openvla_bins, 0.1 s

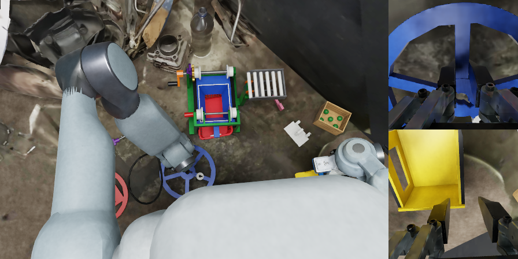R 476 124 1058, 26 18 95, -12 -97 21, 34. L -48 120 1145, 1 22 98, 82 -56 12, 14. Camera 1194, 0 -22 -98

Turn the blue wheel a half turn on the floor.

128 128 128 128 128 128 88 130 126 131 128 128 127 0
